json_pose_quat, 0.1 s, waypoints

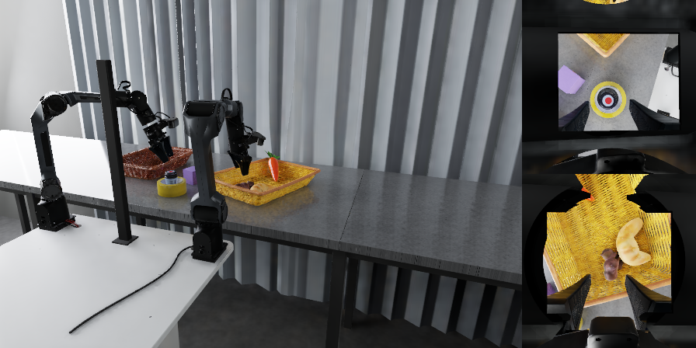R 290 -283 112, 24 -4 -97, -71 -69 -15, 59. L 249 -6 145, 12 -42 -90, -95 -31 2, 71. Camera -857 -723 493, 91 29 -31, 31 -95 1
{"right": {"position": [0.290, -0.283, 0.112], "rotation": [0.029, -0.911, 0.392, -0.120], "gripper": 0.059}, "left": {"position": [0.249, -0.006, 0.145], "rotation": [0.140, 0.790, -0.570, 0.175], "gripper": 0.071}}

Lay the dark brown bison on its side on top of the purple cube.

{"right": {"position": [0.290, -0.282, 0.113], "rotation": [0.033, -0.912, 0.390, -0.124], "gripper": 0.058}, "left": {"position": [0.273, 0.051, 0.206], "rotation": [0.128, 0.816, -0.508, 0.243], "gripper": 0.072}}
